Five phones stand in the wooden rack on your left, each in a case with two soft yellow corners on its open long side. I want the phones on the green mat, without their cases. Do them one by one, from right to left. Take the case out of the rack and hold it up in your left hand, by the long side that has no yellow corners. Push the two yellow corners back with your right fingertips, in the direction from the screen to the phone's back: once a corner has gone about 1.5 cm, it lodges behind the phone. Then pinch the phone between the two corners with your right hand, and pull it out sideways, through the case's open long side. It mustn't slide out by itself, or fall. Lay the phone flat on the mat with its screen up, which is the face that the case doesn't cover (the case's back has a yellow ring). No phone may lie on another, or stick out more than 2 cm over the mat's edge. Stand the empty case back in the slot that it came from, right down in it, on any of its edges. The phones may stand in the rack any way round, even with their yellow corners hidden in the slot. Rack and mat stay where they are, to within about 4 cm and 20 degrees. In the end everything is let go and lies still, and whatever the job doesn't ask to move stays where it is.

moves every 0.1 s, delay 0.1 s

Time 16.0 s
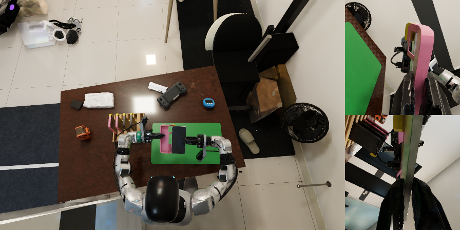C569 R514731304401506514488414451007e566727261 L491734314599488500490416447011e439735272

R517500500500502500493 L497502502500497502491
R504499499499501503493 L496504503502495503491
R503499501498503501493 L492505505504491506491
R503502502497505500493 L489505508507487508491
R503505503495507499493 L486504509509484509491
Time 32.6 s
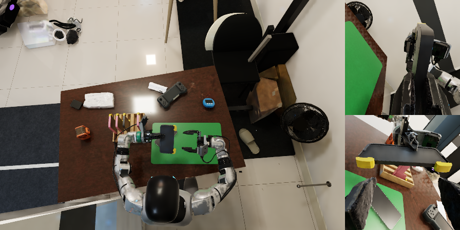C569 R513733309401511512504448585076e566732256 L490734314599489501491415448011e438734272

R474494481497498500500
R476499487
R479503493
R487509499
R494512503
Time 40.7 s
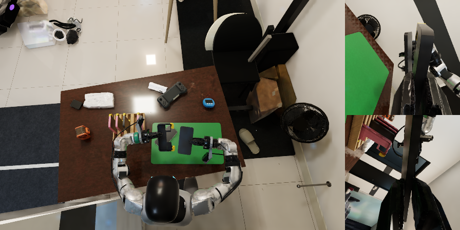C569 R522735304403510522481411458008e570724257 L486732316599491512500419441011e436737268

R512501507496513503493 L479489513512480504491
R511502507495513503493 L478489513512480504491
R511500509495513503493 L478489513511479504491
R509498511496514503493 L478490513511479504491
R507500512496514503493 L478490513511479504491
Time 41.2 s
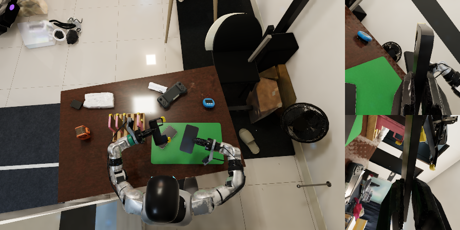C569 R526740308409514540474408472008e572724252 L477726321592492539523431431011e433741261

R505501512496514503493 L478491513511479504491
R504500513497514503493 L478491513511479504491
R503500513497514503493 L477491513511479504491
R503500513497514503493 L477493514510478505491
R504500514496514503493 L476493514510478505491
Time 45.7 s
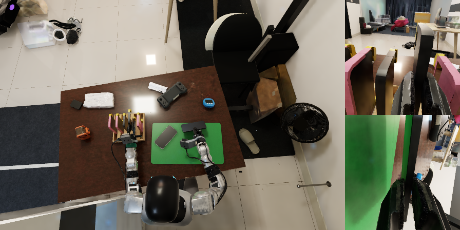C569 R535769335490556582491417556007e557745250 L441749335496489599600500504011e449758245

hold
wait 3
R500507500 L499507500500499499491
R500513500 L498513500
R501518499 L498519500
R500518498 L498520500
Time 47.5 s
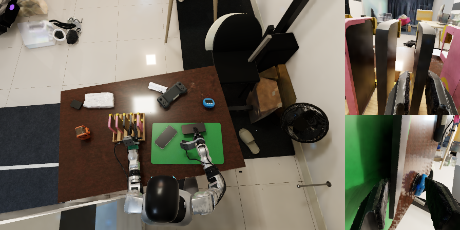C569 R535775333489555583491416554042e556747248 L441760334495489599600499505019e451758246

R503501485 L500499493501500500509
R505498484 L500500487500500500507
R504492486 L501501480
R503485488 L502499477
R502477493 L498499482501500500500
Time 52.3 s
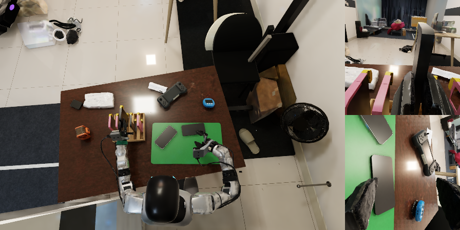C569 R532752318439553559503427568072e569736243 L431737337501485599600500499011e441754249

R499493498499497505500 L499465504506502498491
R499492498498496505500 L500465504505504498491
R499491497498495507500 L501460504505505498491
R499491497498495507500 L502458503506505498491
R498491496497495508500 L508467498502509495491
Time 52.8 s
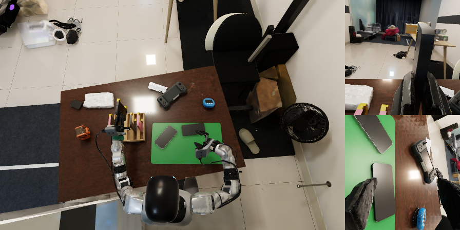C569 R532749317431549554504429571074e569735244 L432722340506480598600498493011e437749254

R496489495497494509500 L512475494498512493491
R493489494496492510500 L518481490495516491491
R492489494496492510500 L522486488493518490491
R489489494496492510500 L523489486492519490491
R488490494496492510500 L524489485492519490491
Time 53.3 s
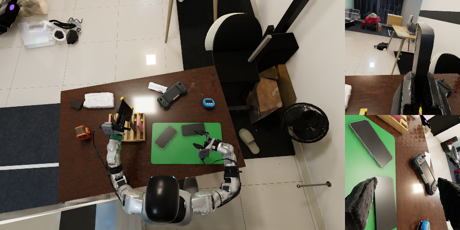C569 R529745315421542544506433574074e569735247 L438717338524488596596485474011e434746256

R487490495496492510500 L523489485492518490491
R486490495496492510500 L524489485492519489491
R486490494496492510500 L523489485492519489491
R486489494496492510500 L522491485491518489491
R486489495496492510500 L522494486491518489491
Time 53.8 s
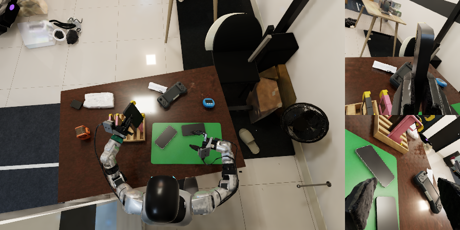C569 R524741313411533533506438578074e567736250 L448716333549498587582466453011e431742258

R486489495495492510500 L523497486491519489491
R486490495495492510500 L523501486491519490491
R486489495495492510500 L524503486492520490491
R487490495496492510500 L526506486492520491491
R488491495496492509500 L527507486492520490491
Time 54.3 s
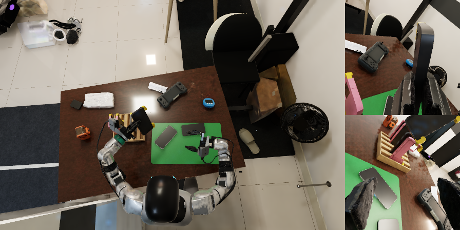C569 R517736310404521521506444582074e564737253 L459719328571503570561448441011e431740261

R490492496497494508500 L527507485492521490491
R491493496497495506500 L527506485491521490491
R493495497498496505500e501495504 L527507486491521490491
R494495498498496504500e502494505 L526507486491520490491
R496497499499498502500 L526508487491520490491
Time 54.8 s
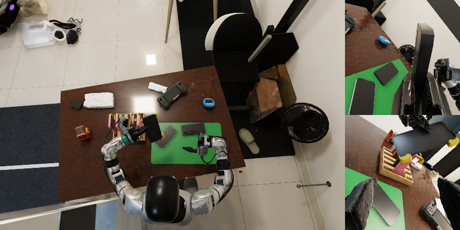C569 R514734309402513513504447585074e563737255 L471725323589503545535432435011e432739263

R497498500 L526508487491520491491
R499498500 L524508487491519491491
R499498500 L522507488492517491491
R499498500 L517504492494513492491
R499498500 L513500494496510493491
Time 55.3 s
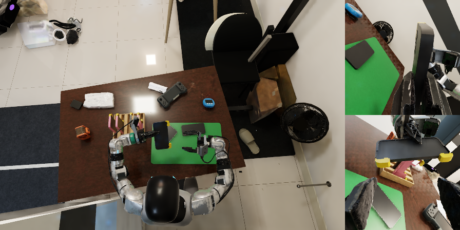C569 R513734309401512512504448585074e563736256 L483732317598498519509420441011e435737267

R499498500 L511499495497508494491
L510497496498508494491
Re503494502 L508496497499506495491e502494506
Re504494502 L507496498499505495491
L505493498500504495491
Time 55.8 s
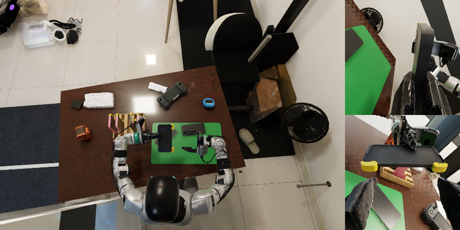C569 R513733309401512512504448585074e564736256 L487735315600495507500416446011e437736270

L505491499500504494491
L506492498500505494491
L506494499499504495491
L504493500500502496491
L501491501501501496491
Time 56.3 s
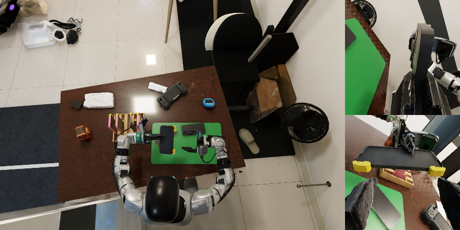C569 R513733309401511512504448585074e564735256 L490737314600492502494414449011e438735271

L500490501502501496491
L500490502502501496491
L500490502502500497491
L500493501
L500495501
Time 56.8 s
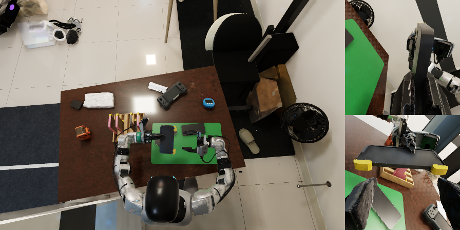C569 R513733309401511512504448585074e564735256 L490736314600491501492415448011e438735271

L501495500
L501497500
hold
hold
hold
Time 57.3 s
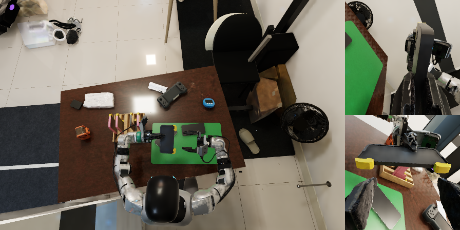C569 R513733309401511512504448585074e565735256 L490734314599489501491415448011e438735271

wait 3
R488497491499499501500
R476495483497499501500
R475496481497498500500
R477500487
R479504493
R486509498
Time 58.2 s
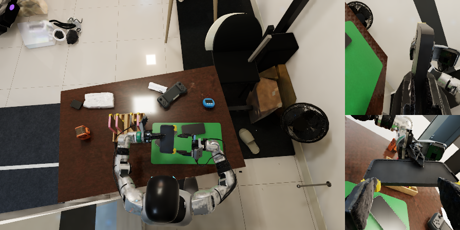C569 R505731304401510511504450586074e566735253 L490734314599489501491415448011e438735272

R494513502
R500517508
R501519510
R502518509
R502516506
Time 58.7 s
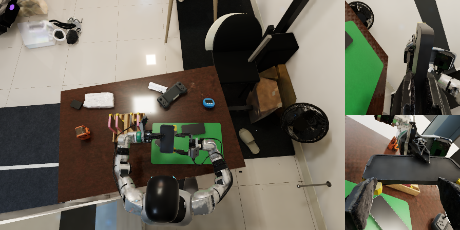C569 R503736307401510511505450587074e563737255 L490735314599490501492415448011e438735272

R499496493
R496476482
R496469496
R497471517
R500480527
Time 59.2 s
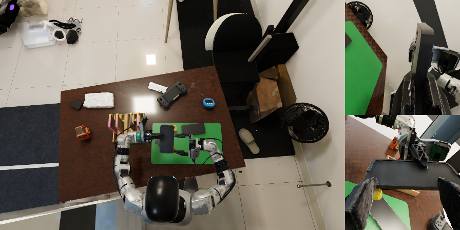C569 R502731306401512510503449586074e565735255 L490734314599489501491415448011e438735272

R503497519
R503508511
R503515509
R502518510
R501517509
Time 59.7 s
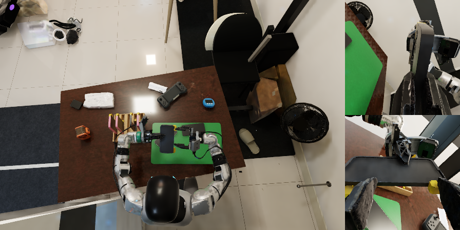C569 R503730313401510511504450587074e561734261 L490734314599489501491415448011e438735272

R501516507
R501508501
R500502496
R499500491500499498460
R499501490499500499460
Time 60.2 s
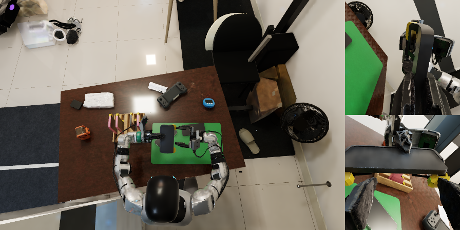C569 R504734315401510511504450587067e559735263 L490734314599489501491415448011e438735272

R499502490500500499475
R498502490500499500494
R498502490
R499502491
R499502494
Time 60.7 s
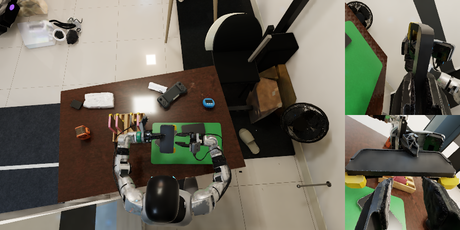C569 R504734311401511511504451587035e561736259 L490734314599489501491415448011e438735272

R499501497
hold
hold
hold
hold
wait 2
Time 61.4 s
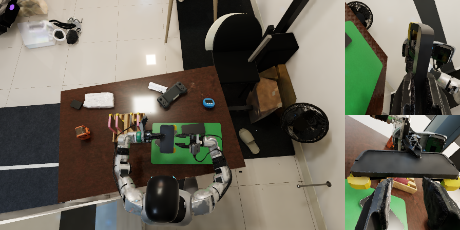C569 R504735310401511510504450587035e562736258 L490734314599489501491415448011e438735272

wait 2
R500499500500508500500
R501500500500516500500
R500499499523511495500
R498496500546503490500
R499497500560498487500
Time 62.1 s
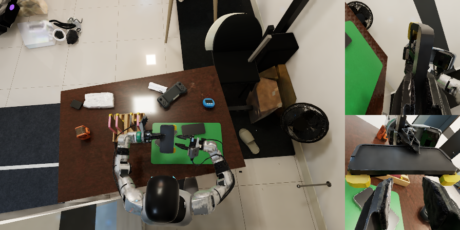C569 R505735310404511525513439578035e564737254 L490734314599489501491415448011e438735272

R501501499562497485500
R501503498562496483500
R502504497561496482500
R503506498560497482500
R505508499559498481500
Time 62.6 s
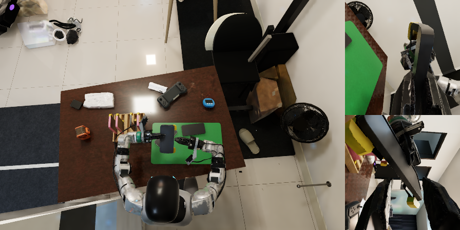C569 R502730307404503529495400493035e555741259 L490734314599489501491415448011e438735272

R498512502538492485500
R488509503523484491500
R481508501508486495500
R481509500500493498500
R487506498499497500484
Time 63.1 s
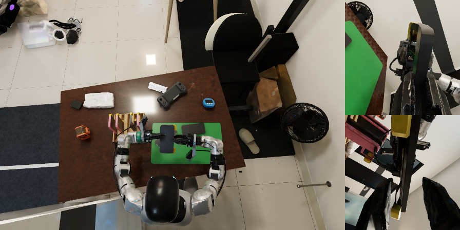C569 R499732306402505518487414451035e555738264 L490734314599489501491415448011e438735272

R492503500499499499484e505494501
R496502500499499499479e507493501
R496499498499498501486
R496500499500499500494
R497501499
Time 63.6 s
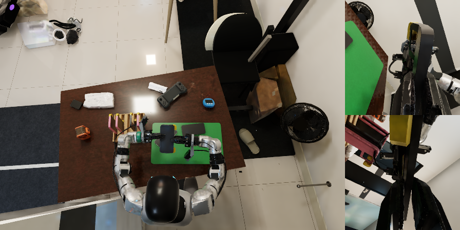C569 R497732306401505516488414451008e556737264 L490735314599490501492415448011e438735272

R497501499
R497501499
R498501499
R498501499
R498501499
R498501499
R501501499
R505501499
R511501498
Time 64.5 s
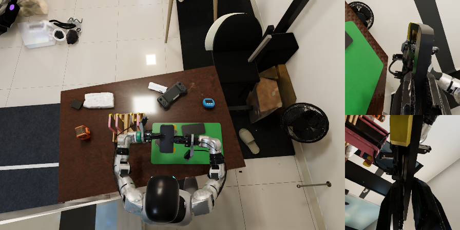C569 R497732306401505516488414451008e556736264 L490734314599489501491415448011e438734272

R516501498
R521501498e520485494
R524501498e522482493
R528501498
R530500498
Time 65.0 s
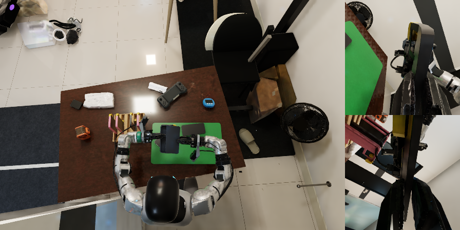C569 R505732304401506516487414450008e563731262 L491734314599489501491415448011e438735272

R537500497499500500492
R541499497499501500492
R532500498500501500493e513480494
R518500499e509484496 L497500502501497500491
R506499499499501502493 L495499503502494501491
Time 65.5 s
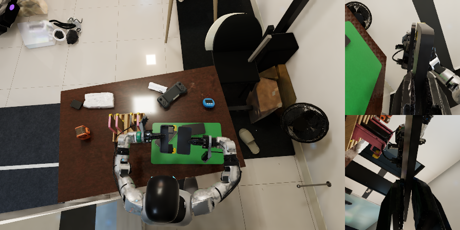C569 R520733303402508516485414451008e568725259 L490734314599488501490415447011e438735271

R501499499498502503493 L489497506505489502491
R503500500498504501493 L485494509508485503491
R505501500497505500493 L482491511510481503491
R506500500497506500493e506493493 L481489513511479503491
R505502500496507500493e506494492 L480488513511479502491
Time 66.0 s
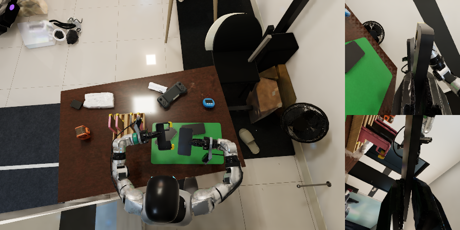C569 R521735303402510520482412456008e570724257 L484731317598491519504421439011e435738266

R504504499494507500493 L479488513511479502491
R501506499494507500493 L479489513511478503491
R501505500494508499493 L479489513511478503491
R499504501495508499493 L479489513511478503491
R497503501496508500493 L478490513511478503491
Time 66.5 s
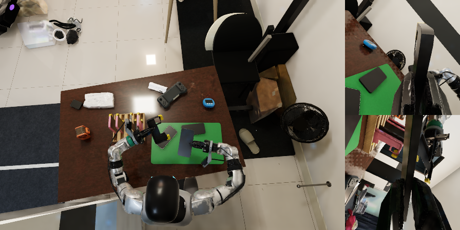C569 R521741302406517529474409469008e572723253 L475725322588488546528433431011e434743259

R495503502496508500493 L478491513511478503491
R494503502496508500493 L478493514510478503491
R492503502496508500493 L477493514510478504491
R492504502495508500493 L477494514510477504491
R491504503495508500493 L477494513509477504491
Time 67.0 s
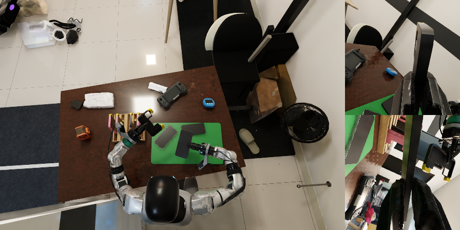C569 R518746302410524537467407481008e573725249 L466719326571480568551447432011e435747255

R492504503495508500493 L477495513509477504491
R492504502496508500493 L476495512509477505491
R492505502496508500493 L476497512509478505491
R492505502495508500493 L474499510510478507491
R492505502495509500493 L472502508510479508491
